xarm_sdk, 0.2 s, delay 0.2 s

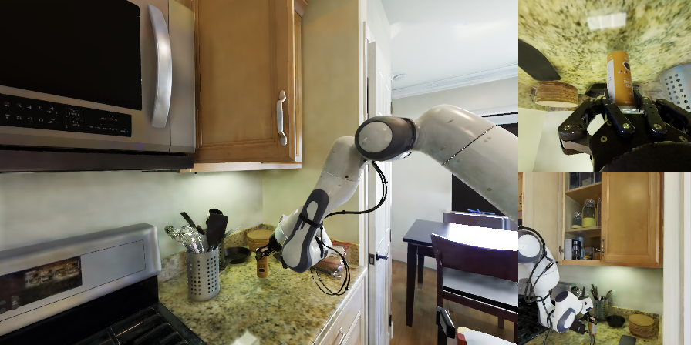R 750 -52 108, 74 -8 -67, 10 99 0, 47. Camera 165 602 491, 67 -74 -3, -74 -67 -2
arm.set_servo_cartesian([750.2, -51.9, 107.5, 179.9, 47.9, 174.1])
arm.set_gripper_position(455)

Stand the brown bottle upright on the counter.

arm.set_servo_cartesian([748.1, -51.2, 89.7, 180.2, 47.9, 174.2])
arm.set_gripper_position(64)
